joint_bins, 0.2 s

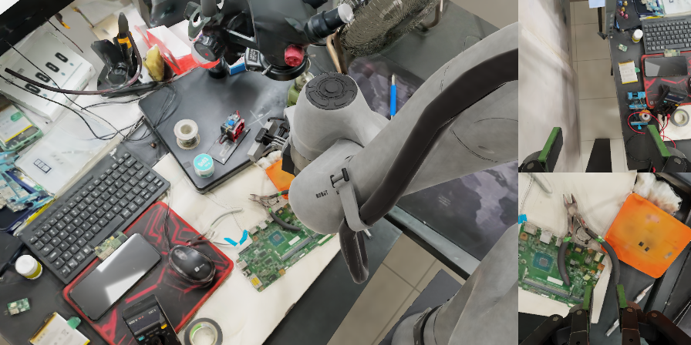R joints 10 -6 -21 -165 -6 159 -21, 349 -360 62, 0 0 -100, 31 -95 0, 30. L joints -4 -62 -9 -160 -2 126 -7, 347 236 387, 47 3 -88, 0 -100 -3, 91. Camera 136 -3 958, 31 -32 -89, -72 -70 0

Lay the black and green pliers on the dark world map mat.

136 138 133 139 139 127 126 101 128 128 128 128 128 128 128 255
